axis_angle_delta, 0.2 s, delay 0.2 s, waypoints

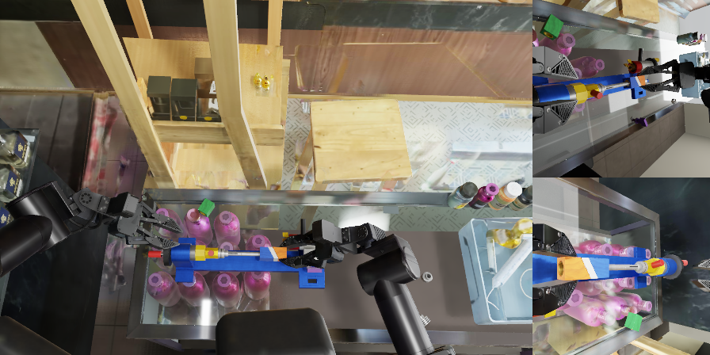R 360 -56 88, -2 77 -64, 100 0 -2, 30. L 377 225 171, -12 -76 -64, -99 16 0, 28. Camera 52 12 1342, 39 -1 -92, 2 -100 2

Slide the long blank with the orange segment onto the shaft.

right position: -0.1 7.2 0.4; rotation: 0.41 -0.49 0.77 0.5; gripper: 0.0
left position: 0.0 0.0 -0.1; rotation: -0.80 0.22 0.56 0.1; gripper: 2.7
